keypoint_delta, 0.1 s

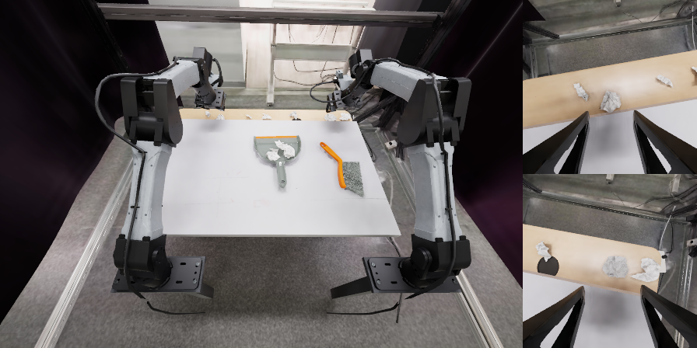R 313 496 688, -10 87 48, 98 -1 21, 75. L -183 497 691, 7 88 47, 99 0 -16, 60. Camera 553, 1 81 58, 100 -1 0

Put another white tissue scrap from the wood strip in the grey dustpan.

R498502501497500500507499500 L501505502506500497497501500
